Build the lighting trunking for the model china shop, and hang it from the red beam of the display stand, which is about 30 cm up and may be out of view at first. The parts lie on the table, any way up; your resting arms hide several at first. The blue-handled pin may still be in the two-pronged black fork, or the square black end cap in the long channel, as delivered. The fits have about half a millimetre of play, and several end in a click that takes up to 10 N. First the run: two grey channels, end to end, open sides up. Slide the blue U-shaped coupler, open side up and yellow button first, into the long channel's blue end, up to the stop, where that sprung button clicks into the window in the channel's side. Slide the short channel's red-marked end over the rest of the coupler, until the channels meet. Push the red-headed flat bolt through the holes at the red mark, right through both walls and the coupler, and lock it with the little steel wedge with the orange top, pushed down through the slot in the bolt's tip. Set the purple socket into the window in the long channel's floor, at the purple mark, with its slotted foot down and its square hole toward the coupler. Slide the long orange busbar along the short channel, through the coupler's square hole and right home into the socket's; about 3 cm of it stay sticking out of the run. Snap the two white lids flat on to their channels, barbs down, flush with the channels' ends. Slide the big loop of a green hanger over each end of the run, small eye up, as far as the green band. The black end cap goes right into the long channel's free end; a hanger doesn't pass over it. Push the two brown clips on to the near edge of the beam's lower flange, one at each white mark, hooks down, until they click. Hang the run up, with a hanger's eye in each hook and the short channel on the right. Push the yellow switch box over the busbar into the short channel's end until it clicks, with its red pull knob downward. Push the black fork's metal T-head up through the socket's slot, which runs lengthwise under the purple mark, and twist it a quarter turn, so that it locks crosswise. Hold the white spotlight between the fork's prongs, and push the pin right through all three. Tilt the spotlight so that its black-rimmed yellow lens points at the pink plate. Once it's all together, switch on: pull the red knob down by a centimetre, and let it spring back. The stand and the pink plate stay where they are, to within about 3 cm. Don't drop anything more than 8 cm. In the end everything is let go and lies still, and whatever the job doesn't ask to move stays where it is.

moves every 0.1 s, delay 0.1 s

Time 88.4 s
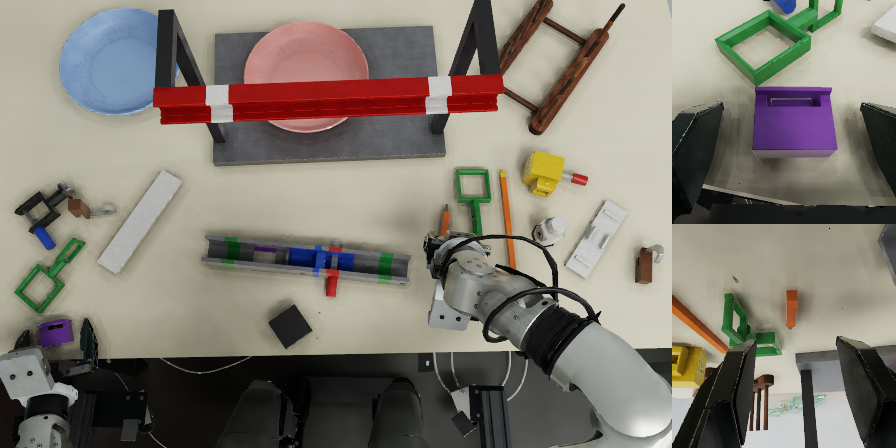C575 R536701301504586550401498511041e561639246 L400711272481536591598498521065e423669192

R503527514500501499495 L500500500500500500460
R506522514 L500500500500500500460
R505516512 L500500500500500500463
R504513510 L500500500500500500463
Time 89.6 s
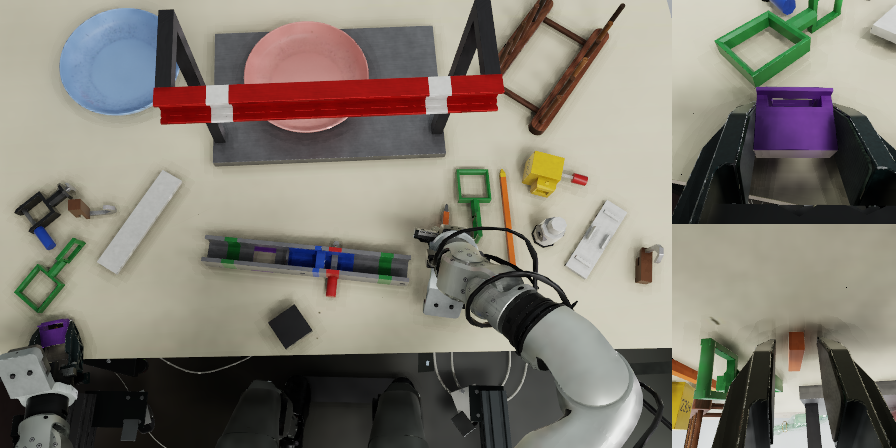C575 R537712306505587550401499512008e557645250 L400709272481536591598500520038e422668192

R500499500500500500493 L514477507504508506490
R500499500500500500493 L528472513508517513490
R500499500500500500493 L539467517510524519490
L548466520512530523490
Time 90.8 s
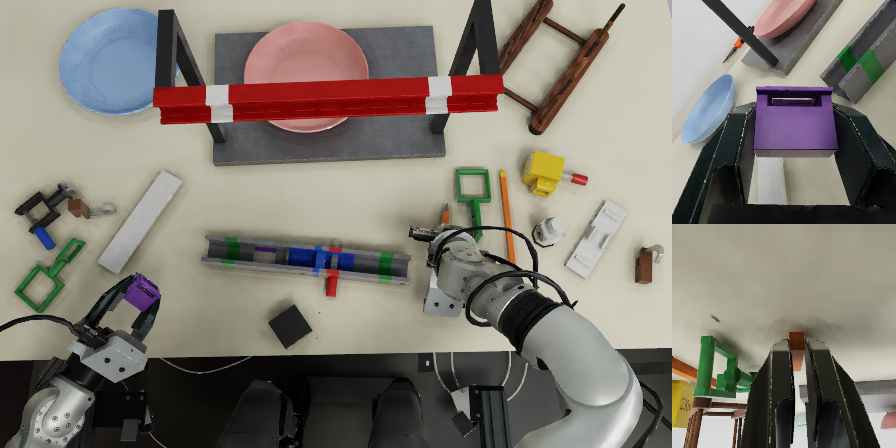C575 R537711306505586550401499512007e557645250 L442687282552520583551571451038e415661200

L538506487508530530490
L532510486507529531490
L528512485507528532490
L520516485507526533490
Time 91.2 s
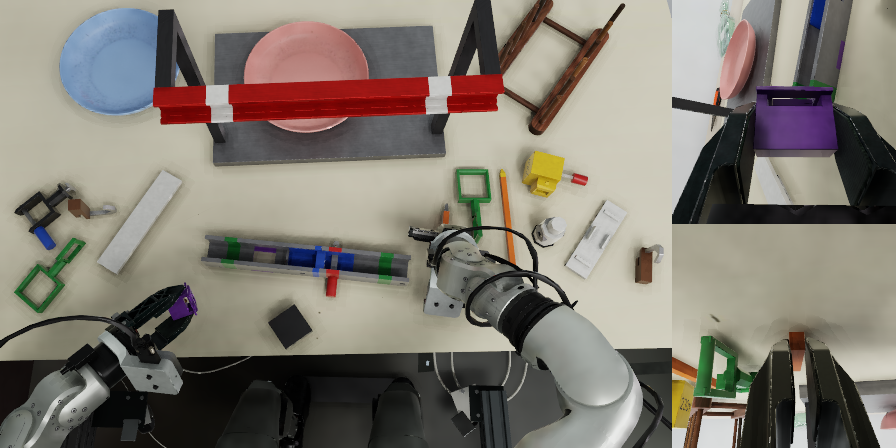C575 R537711306505586550401499512007e557645250 L454690278567537564501586449038e413658205

L516519485507525533490
L507521487507523535490
L500521489506522536490
L491519494507520537490
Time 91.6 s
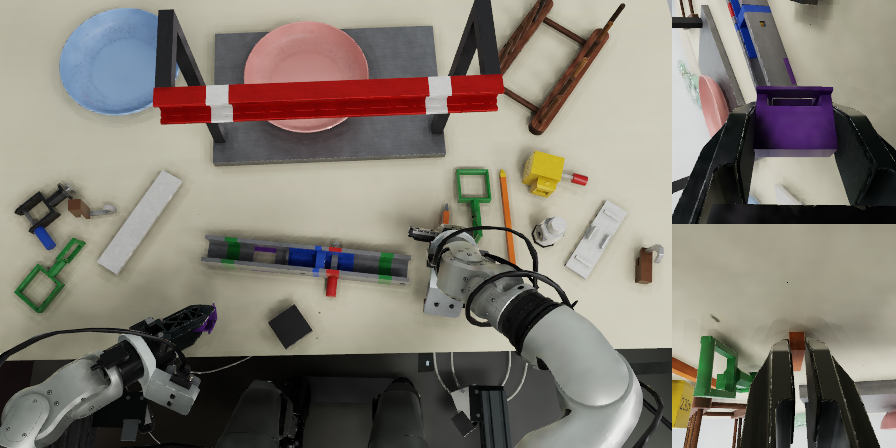C575 R537711306505586550401499512007e557645250 L457697273563561548452579463038e411654210

L487518497508519537490
L481516501508517538490
L477514504508515538490
L474512506508512535490
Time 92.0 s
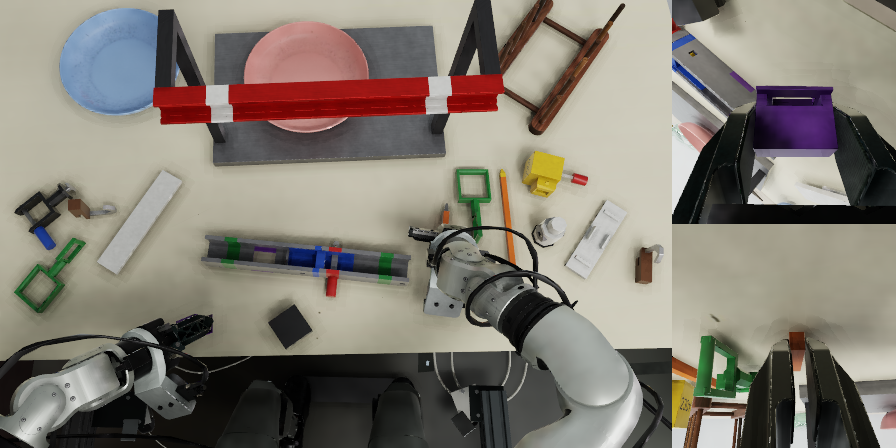C575 R537711306505586550401499512007e557645250 L451702273541580544415551485038e411650214

L473511507507510531490
L476509507506508526490
L479507507505507522490
L481508504504506519490
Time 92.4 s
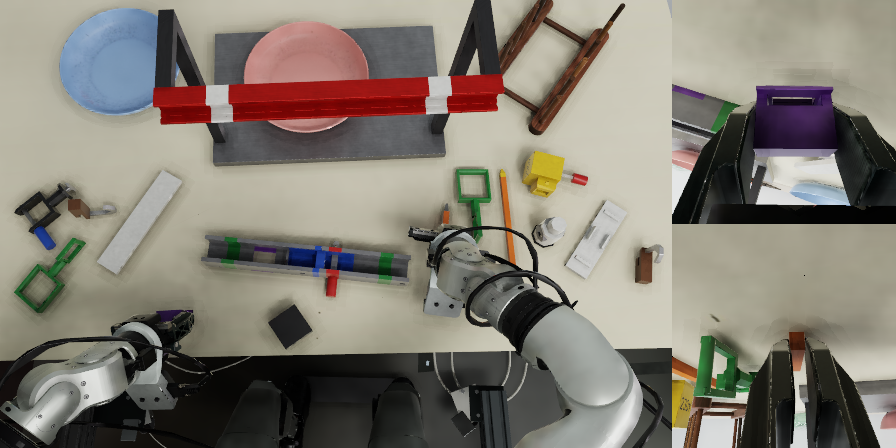C575 R537711306505586550401499512008e557645250 L443705275518586548402521499038e411649217

L482508505504505518490
L487508504503504514490
L491508504503503510490
L494510502501501506490
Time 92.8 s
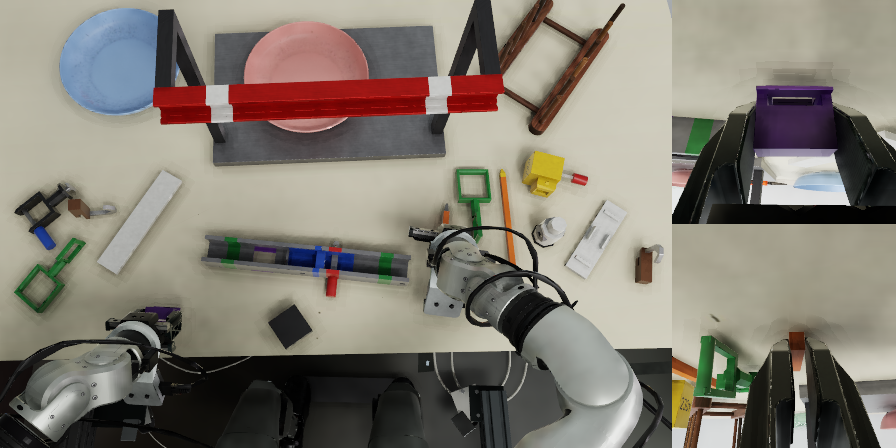C575 R537711306505586550401499512008e557645250 L439708277506586551400504505038e411650218

L496510502
L498507502
L498503501
L498501501
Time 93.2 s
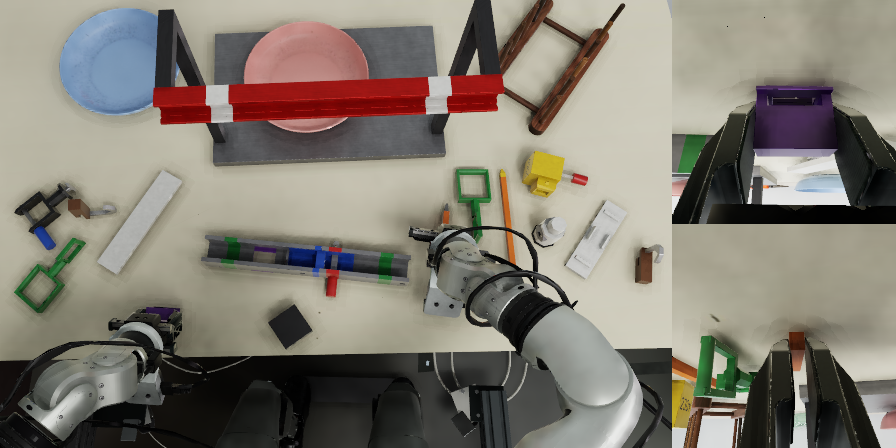C575 R537711306505586550401499512008e557645250 L438711277504586551400502506038e411653219

L498501500
hold
L498501500
hold
L499501500500500500540
L500501500500500500540
L500500500500500500535
